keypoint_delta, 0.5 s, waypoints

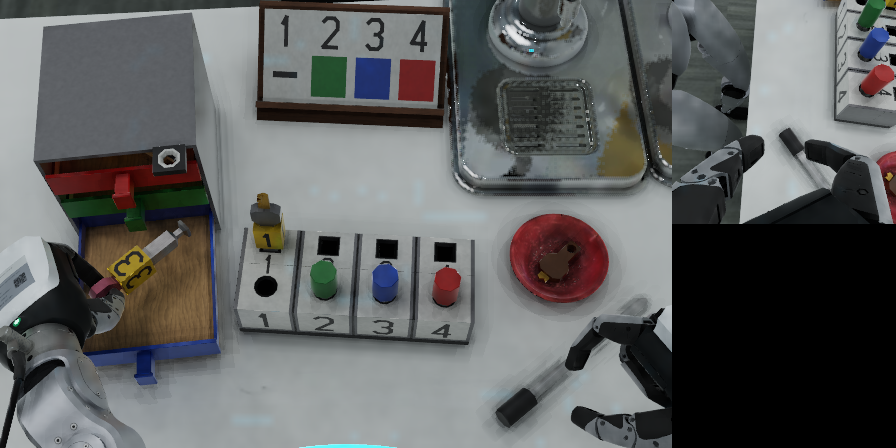R 184 713 233, -70 72 4, -4 -9 100, 31, tips 11 109 169, 8 161 177, -1 112 105, -22 117 102, -41 128 102. L -238 765 350, 45 80 40, -67 1 74, 10, tips 13 119 159, 19 150 172, 17 111 102, 38 117 97, 57 126 94. Camera 843, -2 88 48, 100 3 0

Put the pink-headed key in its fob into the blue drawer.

R500500500500501496500500506t500501500i500499500r500500500l500500500 L502503498506499494493500508t500500500l500500500
